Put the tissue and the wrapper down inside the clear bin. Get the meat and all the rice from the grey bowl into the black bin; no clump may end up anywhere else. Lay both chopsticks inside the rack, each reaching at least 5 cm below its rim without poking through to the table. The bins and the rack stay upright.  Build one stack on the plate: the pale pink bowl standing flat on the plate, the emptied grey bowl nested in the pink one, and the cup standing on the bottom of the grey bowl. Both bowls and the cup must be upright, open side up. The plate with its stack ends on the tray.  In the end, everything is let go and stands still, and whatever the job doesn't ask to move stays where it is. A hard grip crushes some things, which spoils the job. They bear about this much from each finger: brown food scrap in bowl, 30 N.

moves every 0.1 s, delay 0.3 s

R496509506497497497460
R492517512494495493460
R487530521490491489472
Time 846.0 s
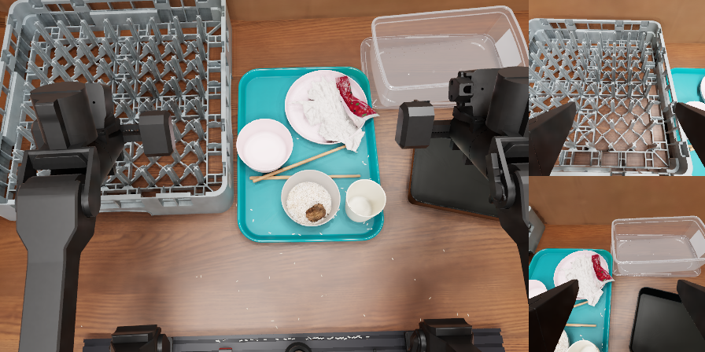C571 R568652334496564577600500505087 L446655331498567574600498505086

R484537526488488485494
R481546532486486482509
R479550536485485480500
R478552537484485480500
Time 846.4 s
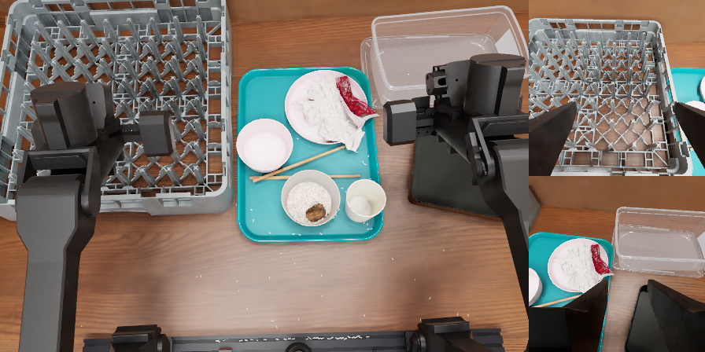C571 R563663341497574567598489517046 L446655331498567574600498505086

R478551537484485479500
R478552537484486479500
R478550538485486479500
R480544533487487481500
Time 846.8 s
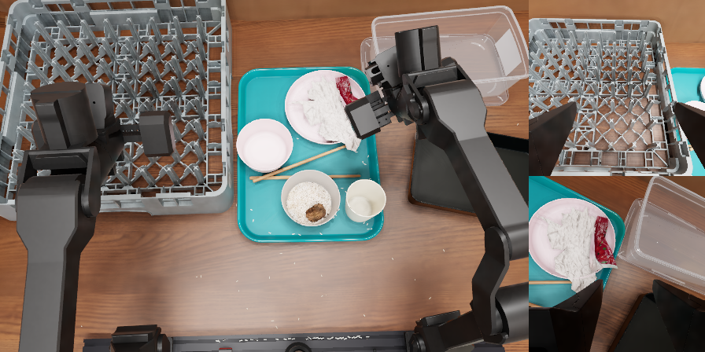C571 R554685355506587549586470542043 L446655331498567574600498505086

R483539529489489483500
R487528521492492488500
R491519515495495491500
R497508507498498496500
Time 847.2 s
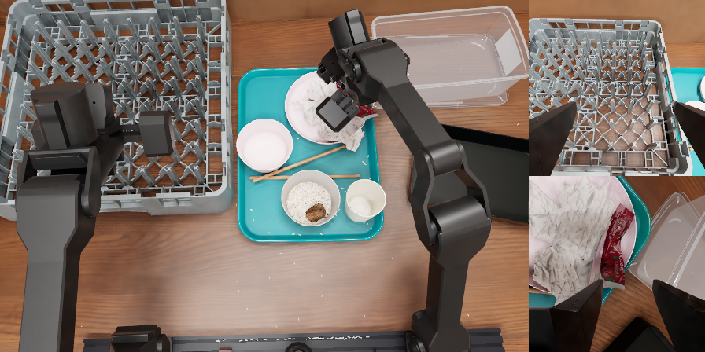C571 R546704367522591534566460564043 L446655331498567574600498505086

R499501502
hold
R500498501
hold
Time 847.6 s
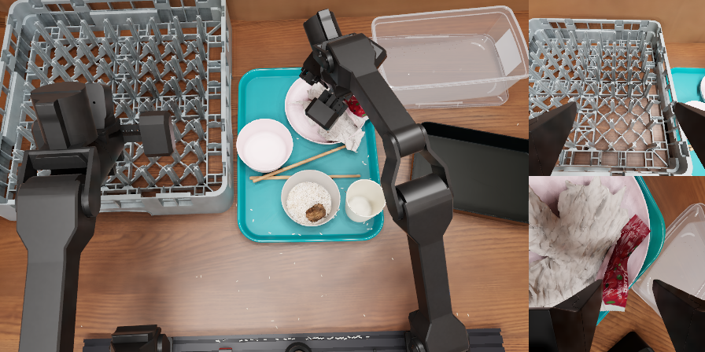C571 R544710371528591531560459569043 L446655331498567574600498505086

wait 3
R504502496504498501500
R507507492508497501500
R511514493510497502500
R511521493510497502500
R508523499507498502500
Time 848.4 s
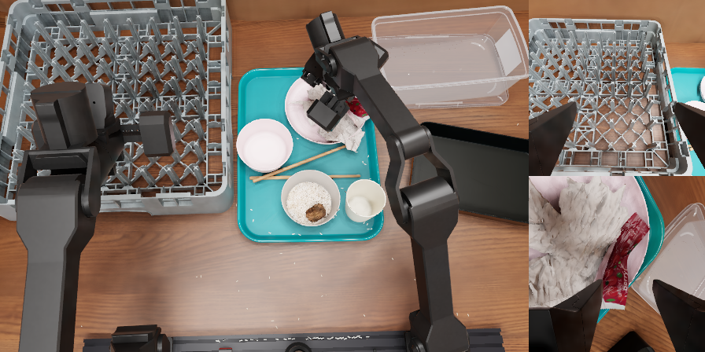C571 R546710369526590536559456568043 L446655331498567574600498505086

R505522504
R503516508
R502515506
R502509503500500500460
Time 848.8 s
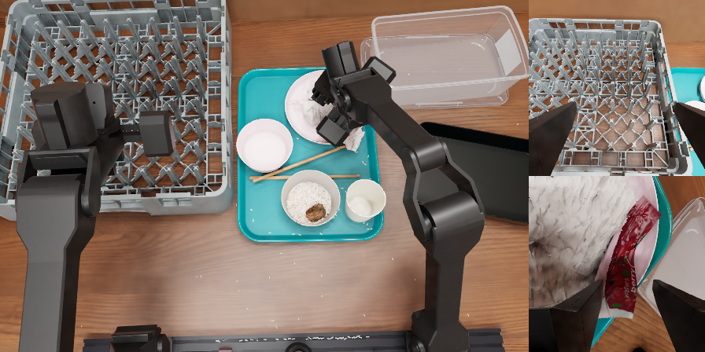C571 R549718368523586545558451565043 L446655331498567574600498505086

R501506499499500499460
R501504498499500499471
R500501500499500500490
R500501500499500500491
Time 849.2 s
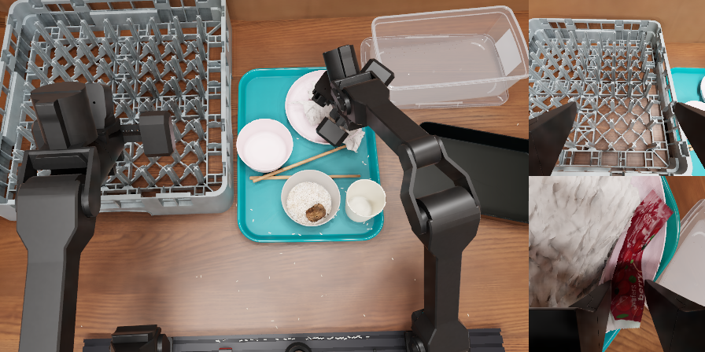C571 R550722370522586546558451564011 L446655331498567574600498505086

R500501500500500500492
R500501500500500500492
hold
hold
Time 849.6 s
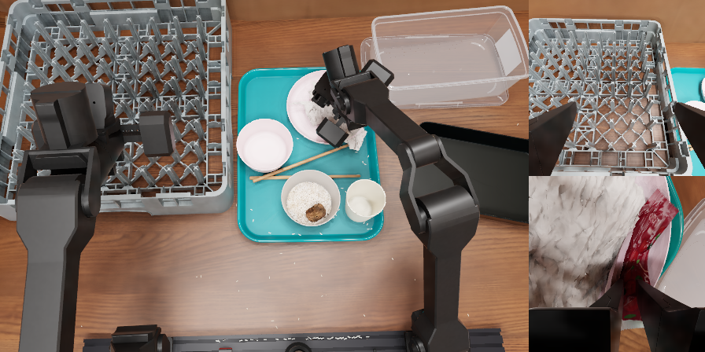C571 R550722370523586545558451565009 L446655331498567574600498505086

hold
hold
hold
R498487498 L509506501498504501460
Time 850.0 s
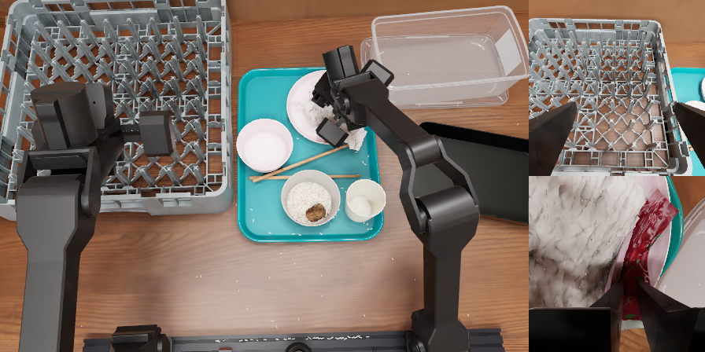C571 R550722370523586545558451565008 L446655331498567574600498505086

R496474497 L517512502496508502460
R495458497 L530522505493515503460
R495450498 L537527506491518504477
R505444501502503502492 L547533506488522505500
R512441504503505504492 L552536507487525506500
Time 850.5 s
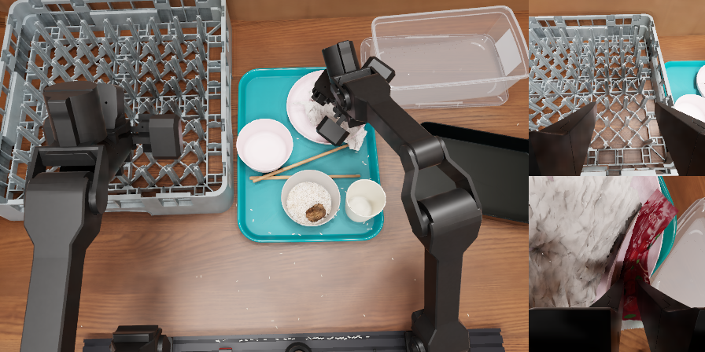C571 R549714369523587544558451566008 L452660332504571571600500494029

R525441511505510508492 L555538507487526507500
R533445514505512510492 L555537507488526507500
R546461521508516514492 L555538507489524508500
R553477525510519516492 L555537507489524508500
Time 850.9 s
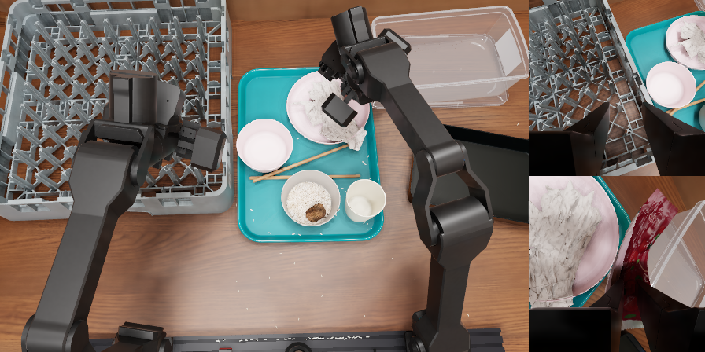C571 R553692371522586546564452560008 L472674334520583553592503461028

R558492528511520517492 L554537508490523509500
R558496528513520517492 L554537508490522509500
R558504528513519516492 L554537507490521510500
R557510529513518515492 L554536507490520511500
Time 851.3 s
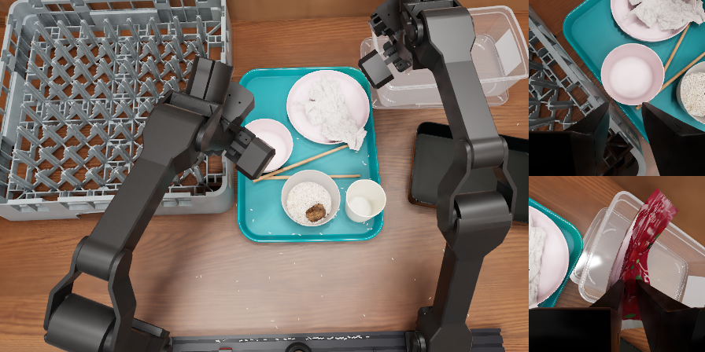C571 R573682381517585551586462535008 L493689336525592531573503432028

R554521527512516514492 L549533506492518510500
R550528526511515513492 L544530506493517509500
R536535523507511509492 L533522504495513507500
R523537519505508506492 L523516503496509505500
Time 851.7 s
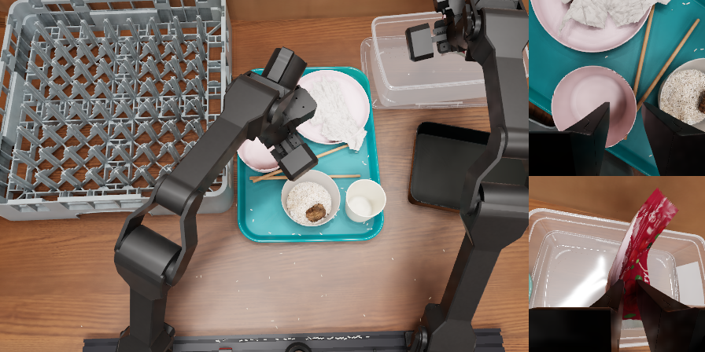C571 R596687392515578561597478505008 L514704338518598511551500414028

R511536515503504503492 L511507503498504502500
R505537512 L503503501
R501532507
R500525504
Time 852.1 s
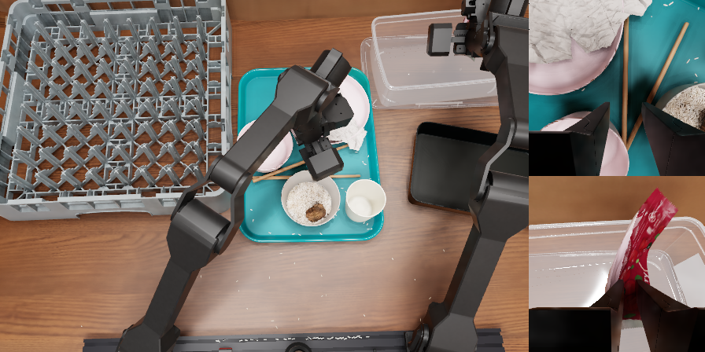C571 R606703399515575565599488491008 L524711339512599503539498408028

R500513501
R500504500
R500497500
R500496501
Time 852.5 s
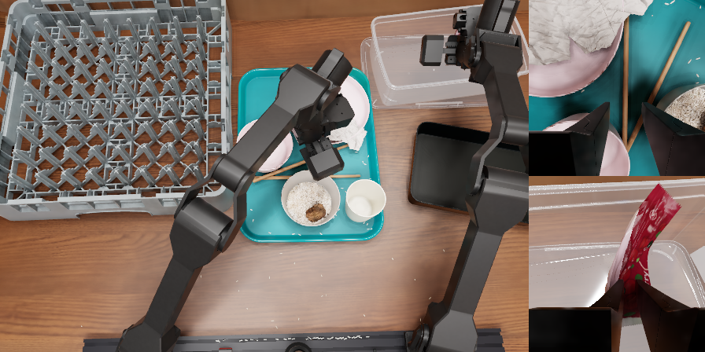C571 R607714401515575564599488491008 L524711339512599503539498408028

hold
R500498501
hold
R500498501
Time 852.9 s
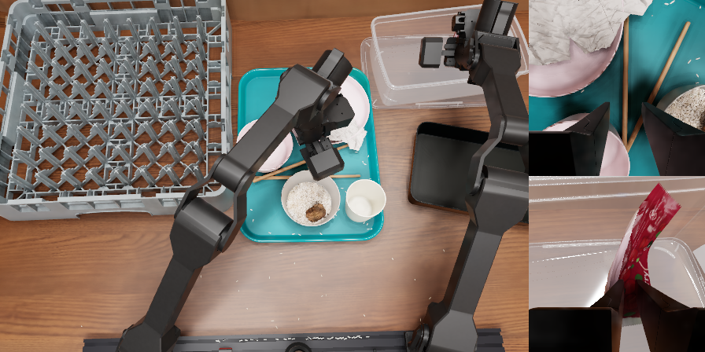C571 R607713401515575565599488491008 L524711339512599503539498408028

R500499500
hold
hold
hold
hold
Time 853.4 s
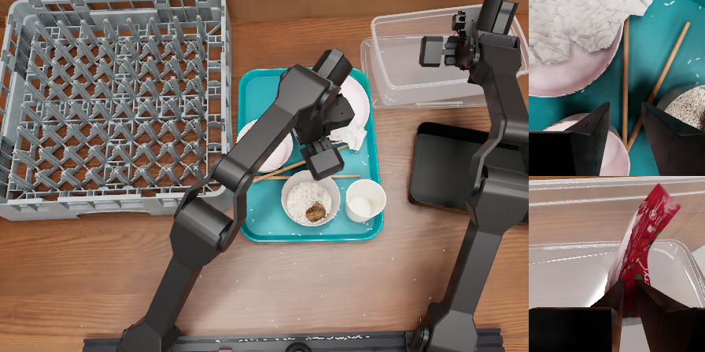C571 R607713401515575565599488491008 L524711339512599503539498408028

hold
hold
hold
R499502499
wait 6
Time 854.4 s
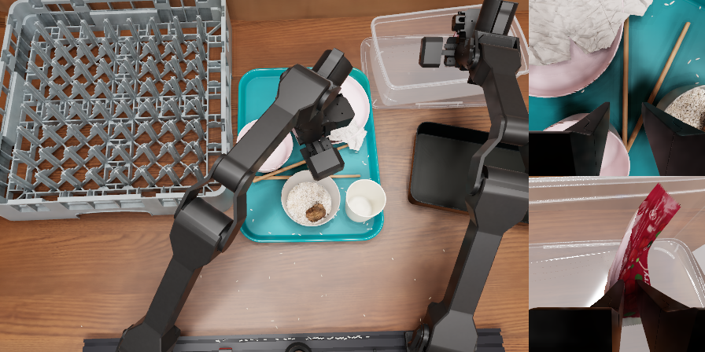C571 R607713401515575565599488491008 L524711339512599503539498408028

hold
R500500500499500500533 L502513500500499500494
R500499501499500500533 L505525500500499500494
R501499500500500500527 L505532499
R500502500500500500506 L504530499500499500500
R499490499 L502525500
R500477499 L503521500
R499467494 L502511500500500500478
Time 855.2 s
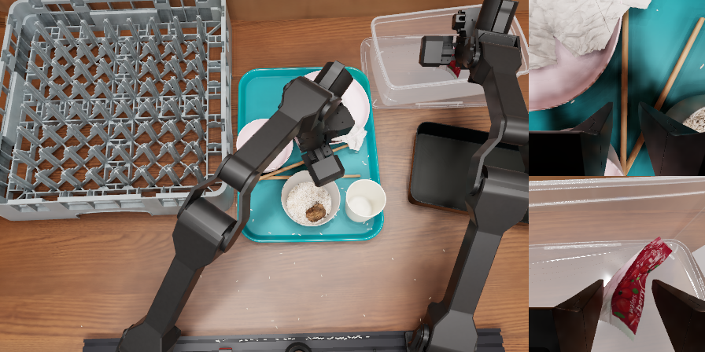C571 R607713401515575564599488491041 L525722339512599503539498408022

R498464490 L500503500500499500478
R498469490 L500499500500499500492
R497477492
R498489495
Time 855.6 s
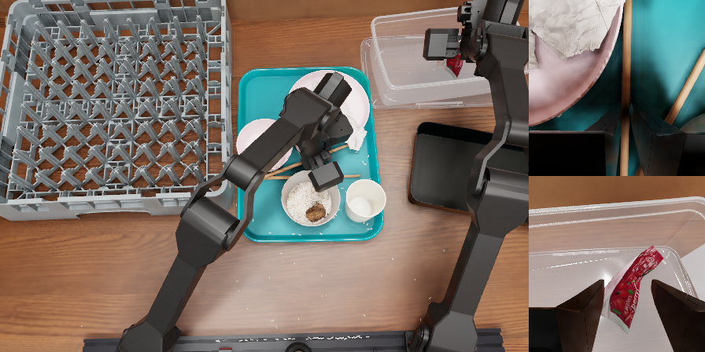C571 R606702399515575564599488491041 L526727339512599503540498408004

R500496498
hold
hold
hold
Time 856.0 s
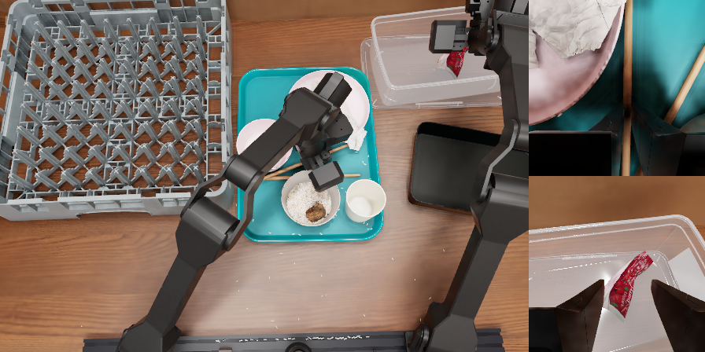C571 R606695397515575565599488491041 L526727339512599503540498409004

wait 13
R487499495497498501540 L501491495
R476495489495496502540 L502481491
R458492482492493502532 L501467492
R449491478490491502510 L498458496
R442492474489490502500 L486450498501503500496
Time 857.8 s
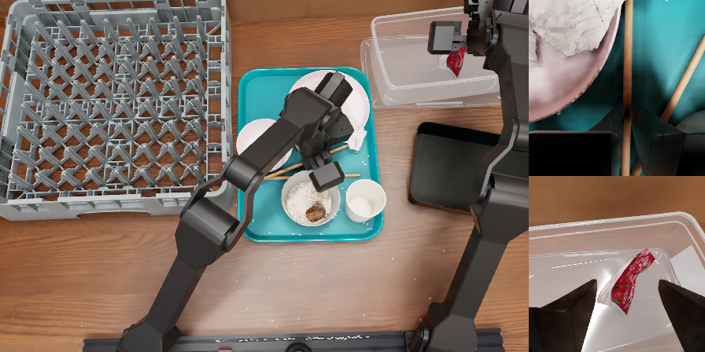C571 R601695395513577562599489494075 L526724337512599503540498409004

R441493474489489502500 L476447498502505499496
R440498473489488502500 L462450497502507499496
R440500473488488502500 L452454497502508499496
R440502473489488501500 L441470496500510500496
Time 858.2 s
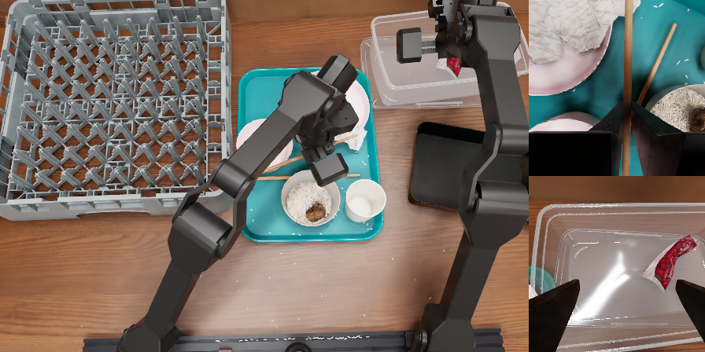C571 R579691386503586551599491509085 L522705336513599504537499407004

R440502474489487500500 L435483496499511501496
R443515475489487500500 L431495496498510501496
R447524477490488499500 L431499497499509501496
R458537482492491499500 L430503497500508501496
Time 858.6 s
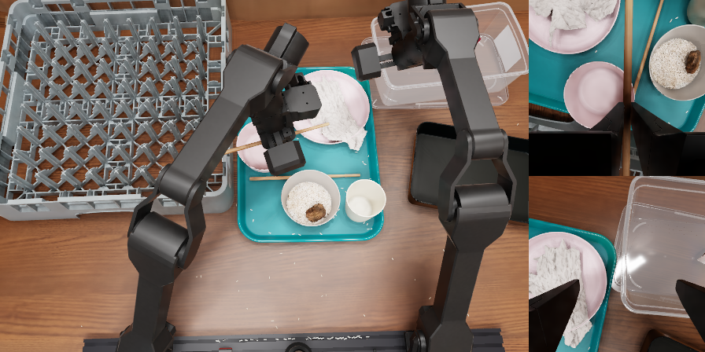C571 R556691375494593537596496527085 L500691335515599503526499403004

R467543487493493499500 L430504497500508500496
R478536491495495499500 L431508497500507500496
R485526494497496500500 L432512497500506500496
R492512497 L434519497500505500496
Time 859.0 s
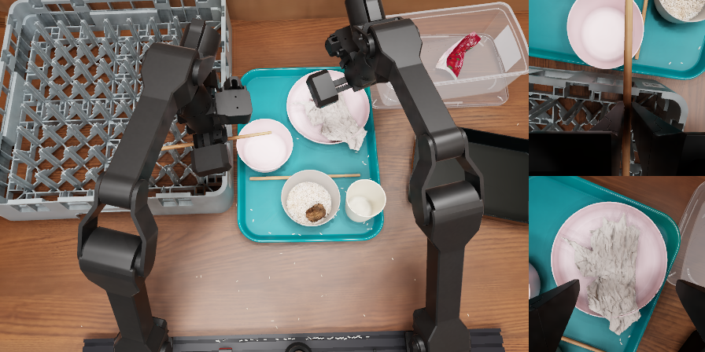C571 R538704367490597524591499541085 L472691334516599500514498401004

R498504499 L436523498500505500496
L449527499501504500496
L463533499500503500496
L482537500
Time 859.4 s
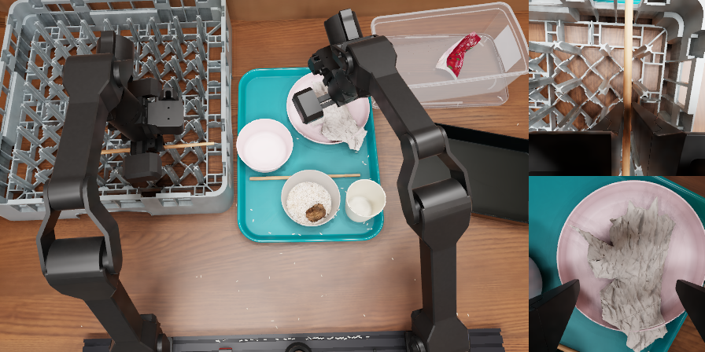C571 R534711365490597521590500544085 L445697332517599499507498400004

L493538501
L499532501
L499526500
L500513501
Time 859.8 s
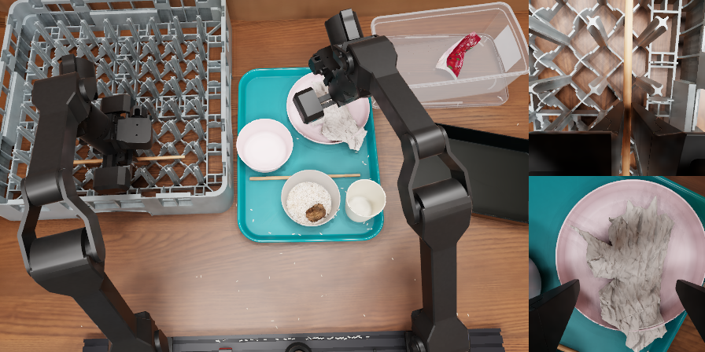C571 R534711365490597521590500544085 L436710331518598499504498400004

L500505500
hold
hold
hold
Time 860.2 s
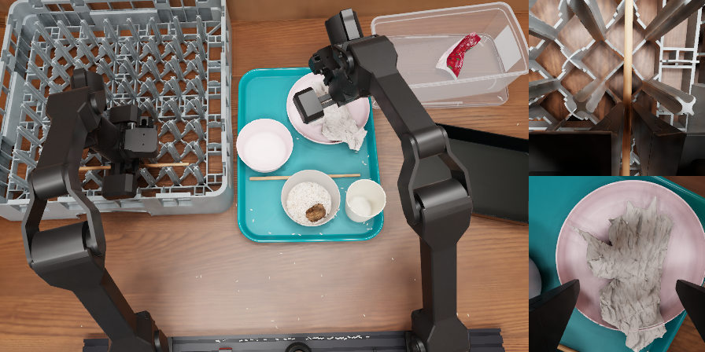C571 R534711365490597521590500544085 L435717332517598499504499400004

hold
hold
hold
R499513502 L500500500500500500514
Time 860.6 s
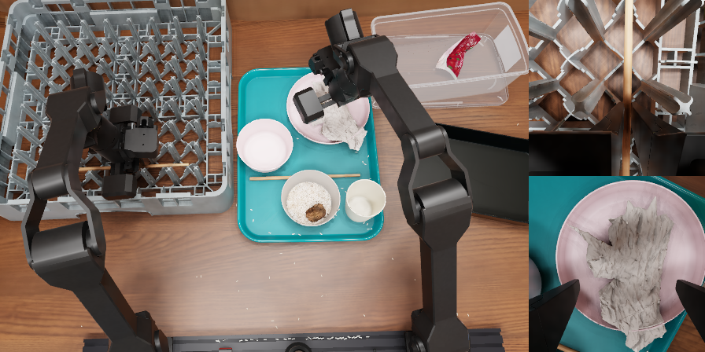C571 R534711365490597521590500544085 L436717331518598499504498400004

R500527503 L500500500500500500508
R500531503 L500487499500500500506
R500529502 L499474499500500500495
R500523503 L509461499502499499525
R500520502 L518456498503498498523
R500511502499501499460 L539462497506496495511
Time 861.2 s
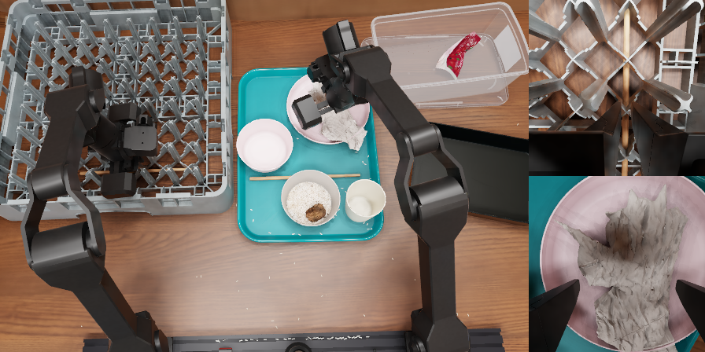C571 R534721366489597521590500544085 L435712332518598499504498400010

R499504501500501499460 L555470497508494493500
R501500500500500500460 L565481496509493492500
R500500500500500500460 L566485497509492492500
R500500500500500500471 L566493497509492490500
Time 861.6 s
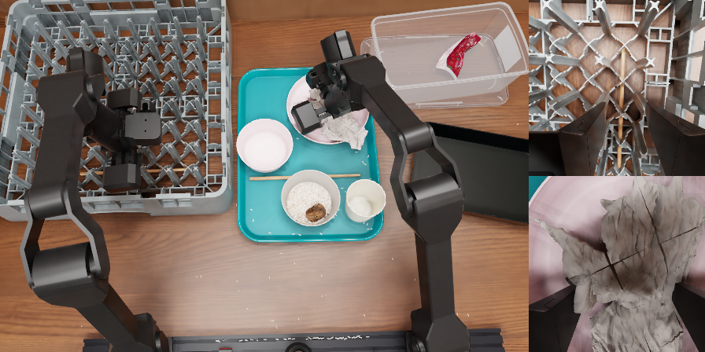C571 R534726366490597521590500544050 L449697331522597507510505401034

R500499500500500500478 L566499498508492489500
R500501500500500500481 L564512497507492489500
R500500500500500500481 L563520497506491490500
R501501500500500500481 L556527498504491491500
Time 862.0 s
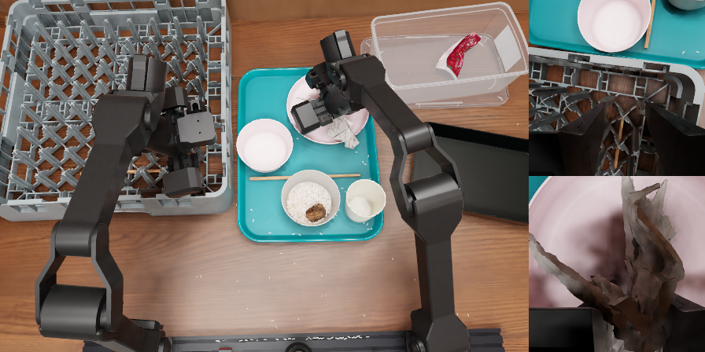C571 R534726366490597521590500543019 L475694331531592522522516404034

L550528498504492491500
R501495500 L537523498503494493500
R500490500 L526517499502496495500
R499486500 L512508499501497497500
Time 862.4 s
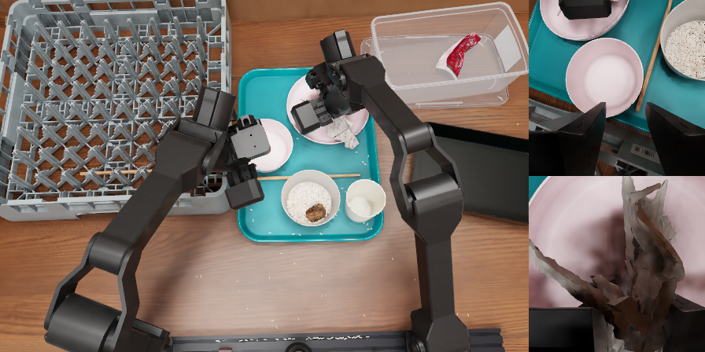C571 R534726366490597521590500543019 L498704330538586533536519409034

R500486500 L505503499
R499485499
R500483499
R500472500
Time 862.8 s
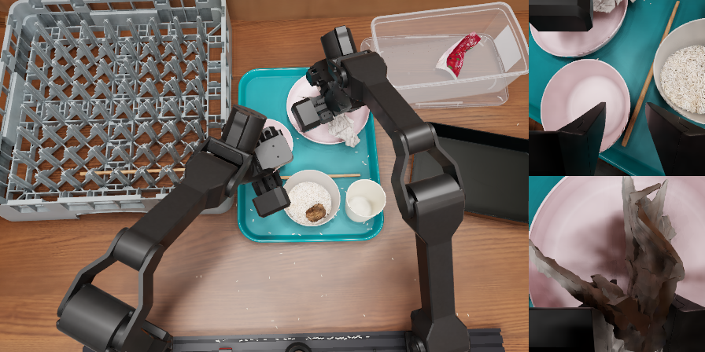C571 R534722366490597521590500543019 L505708330540584537540520411034

R500463499
R500465499
R500473499
R500486499
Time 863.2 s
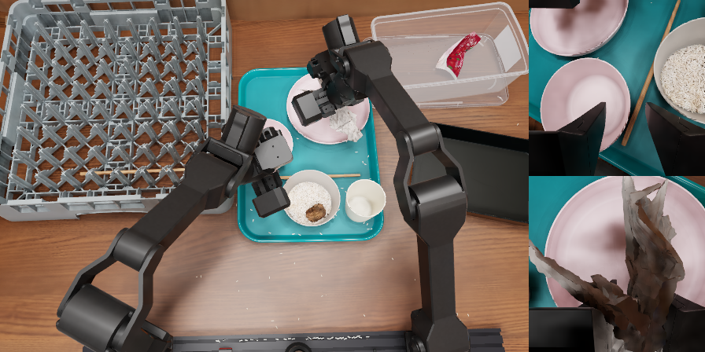C571 R534712366490597521590500543019 L505708330540584537540520411034

R500496500
hold
hold
hold
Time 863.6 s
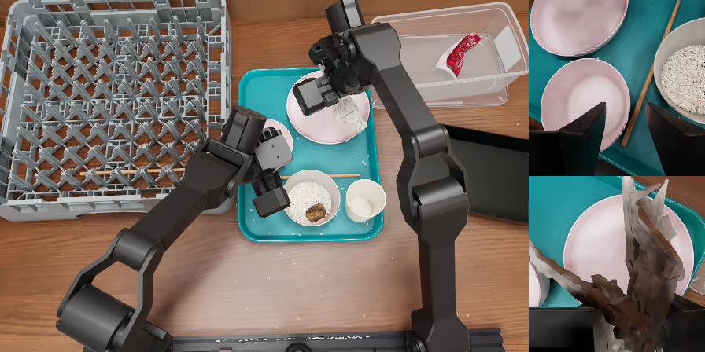C571 R534705366490597521590500543019 L505708330540584537540520411034

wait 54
R507488503503502501490 L503510503
R514475506507503501490 L505522505
R524458511512505502490 L505526505
R529449514515507503490 L505523505
R534443516517508503490 L505519504
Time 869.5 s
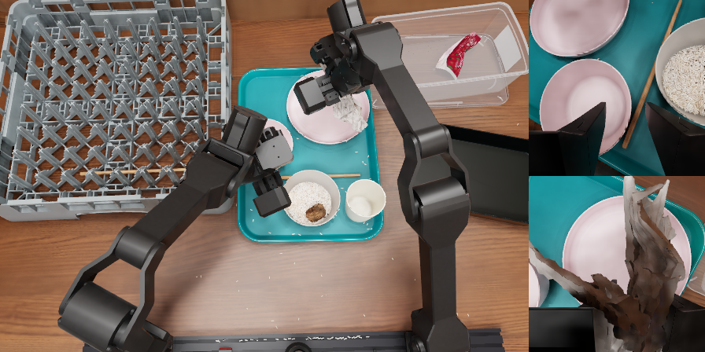C571 R536700367489596525591499542019 L506712331540584537540520411034

R536443516517508502490 L504517504
R544458520515510501490 L502510502499501500465
R554471525514512501490 L500504501500500500465
R560493528511513500490 L500501499500500500481
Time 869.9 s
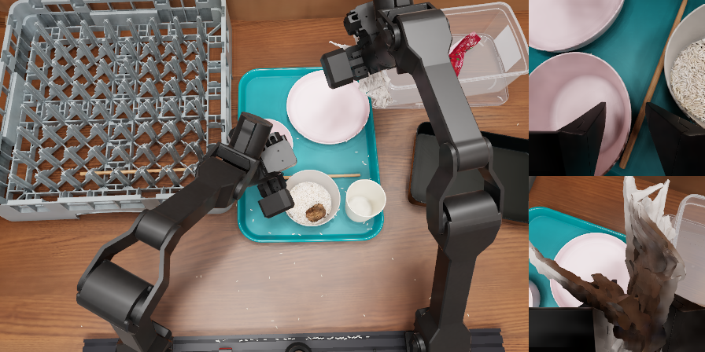C571 R549679374490588547595494531019 L508720333540584537540520411034

R561507528508512499490
R556525527504511499490
R550535525502510499490
R538542520500507499490
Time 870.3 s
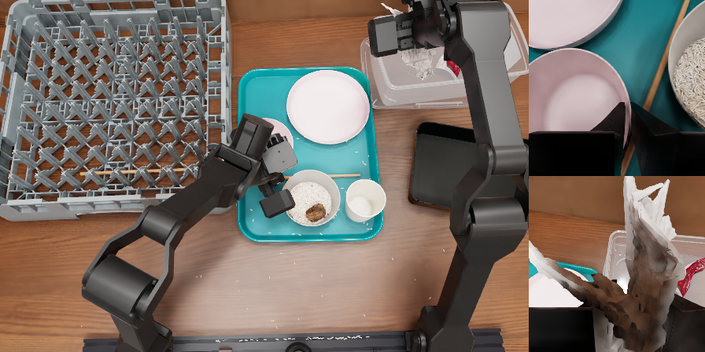C571 R572674385499579562599491513019 L508721333540584537540520411002

R531546516498505499490
R517548511497503500490
R510548508496502500490
R504546505496501500490
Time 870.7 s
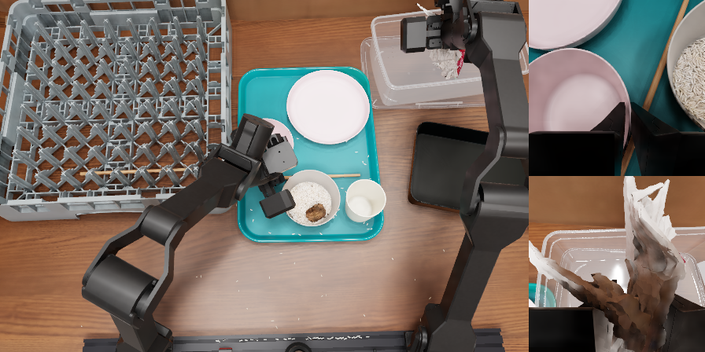C571 R588690393507579561599490503019 L508721333540584537540520411002

R501545504496500500490
R500536503497500501490
R501529501
R500517500
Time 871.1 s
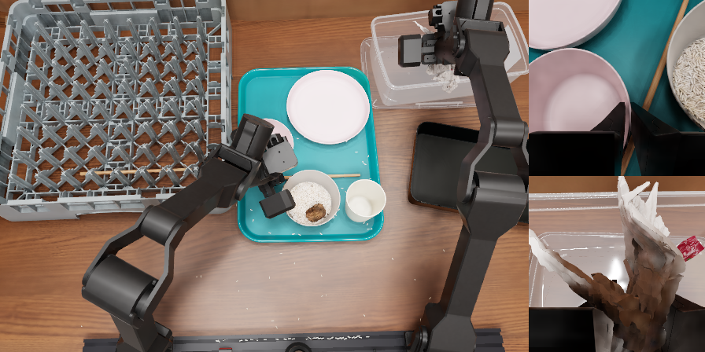C571 R591708395508582557599490502019 L508721333540584537540520411002

R500506500
hold
hold
hold
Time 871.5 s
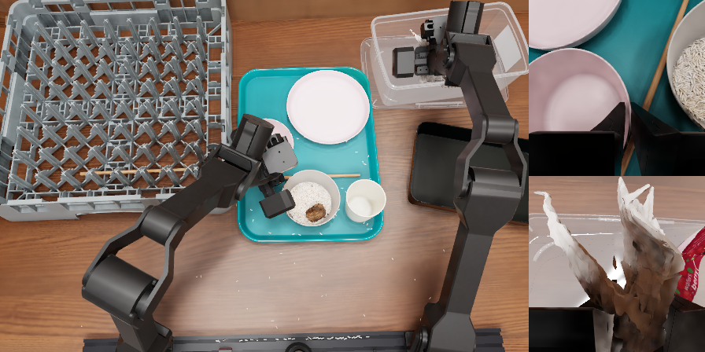C571 R591716395507583556599490502019 L508721333540584537540520411002

hold
hold
hold
hold
